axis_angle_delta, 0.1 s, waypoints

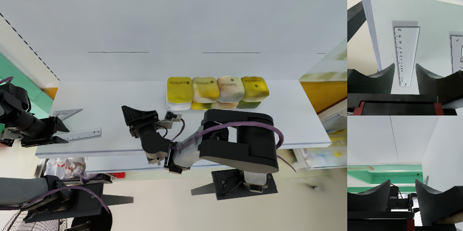R 248 95 128, 95 31 -1, 0 -1 -100, 51. L 217 356 23, 0 0 -100, 99 10 0, 43. Camera -32 -10 618, 46 -9 -88, -10 -99 5

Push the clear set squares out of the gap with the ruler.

right position: 0.0 0.0 0.0; rotation: -0.66 0.68 -0.32 0.2; gripper: 5.1
left position: 0.0 0.0 0.0; rotation: -0.39 -0.87 -0.29 0.9; gripper: 1.8
